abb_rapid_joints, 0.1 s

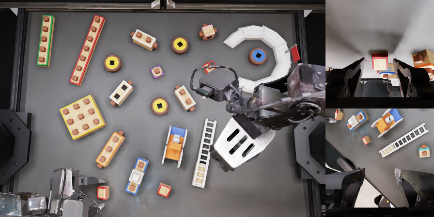R joints -10 -8 14 19 75 37, -12 -120 238, -30 25 -92, 58 -72 -38, 50. L joints -41 3 62 111 28 -145, -131 167 23, -1 -71 -70, 100 -1 0, 55. Camera 3 0 712, 14 0 -99, 0 -100 0
T_ROB_R: MoveAbsJ [-10.3,-8.3,13.9,19.0,75.1,36.7], vmax, fine, tool0;
T_ROB_R: g_MoveTo 49.5;
T_ROB_L: MoveAbsJ [-40.9,3.3,61.7,110.9,28.1,-144.5], vmax, fine, tool0;
T_ROB_L: g_MoveTo 54.9;

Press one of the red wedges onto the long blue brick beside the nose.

T_ROB_R: g_MoveTo 50.2;
T_ROB_L: MoveAbsJ [-40.7,3.9,61.4,112.0,28.3,-145.5], vmax, fine, tool0;
T_ROB_L: g_MoveTo 56.1;
